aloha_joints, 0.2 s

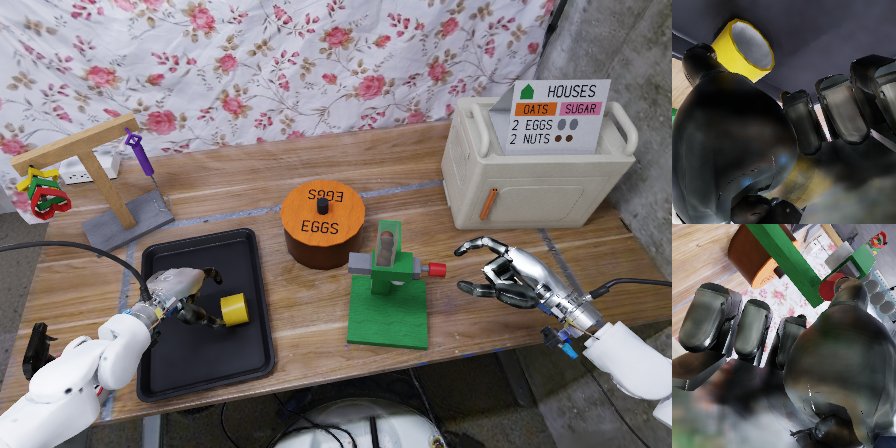R joints -117 -61 22 -127 19 19 -13, 391 -179 246, 25 95 -18, -97 25 0, 48, tips -2 -143 241, -2 -205 242, 9 -149 145, 31 -153 139, 49 -153 126. L joints 63 88 25 -117 4 8 2, 486 282 78, 3 -34 -94, 100 10 0, 85, tips -43 125 229, -45 225 226, -17 158 128, 3 162 122, 21 171 111. Camera 48 100 885, 60 -10 -80, -16 -99 0
[1.091, 1.540, 0.442, -2.035, 0.070, 0.132, 0.033, 0.89, -0.043, 0.125, 0.229, -0.045, 0.225, 0.226, -0.017, 0.158, 0.128, 0.003, 0.162, 0.122, 0.021, 0.171, 0.111, -2.040, -1.060, 0.384, -2.214, 0.337, 0.332, -0.224, 0.50, -0.002, -0.143, 0.241, -0.002, -0.205, 0.242, 0.009, -0.149, 0.145, 0.031, -0.153, 0.139, 0.049, -0.153, 0.126]

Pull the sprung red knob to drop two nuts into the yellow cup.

[1.098, 1.540, 0.436, -2.031, 0.070, 0.126, 0.033, 0.92, -0.043, 0.126, 0.229, -0.045, 0.225, 0.226, -0.017, 0.158, 0.128, 0.003, 0.162, 0.122, 0.021, 0.171, 0.111, -2.040, -1.060, 0.384, -2.214, 0.337, 0.332, -0.224, 0.50, -0.002, -0.143, 0.241, -0.002, -0.205, 0.242, 0.009, -0.149, 0.145, 0.031, -0.153, 0.139, 0.049, -0.153, 0.126]
